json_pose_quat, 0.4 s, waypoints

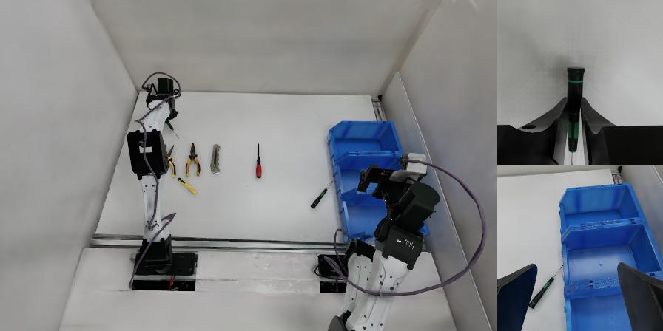R 210 -343 281, 97 -9 -23, -9 -100 -1, 89. L 595 394 41, 49 41 -77, 64 -77 -1, 15. Camera -165 34 972, 50 0 -87, 1 -100 1
{"right": {"position": [0.210, -0.343, 0.281], "rotation": [0.026, 0.782, -0.038, 0.622], "gripper": 0.089}, "left": {"position": [0.595, 0.394, 0.041], "rotation": [0.118, -0.885, -0.317, -0.320], "gripper": 0.015}}

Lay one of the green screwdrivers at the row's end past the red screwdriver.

{"left": {"position": [0.554, 0.343, 0.107], "rotation": [0.075, -0.922, -0.194, -0.327], "gripper": 0.000}}
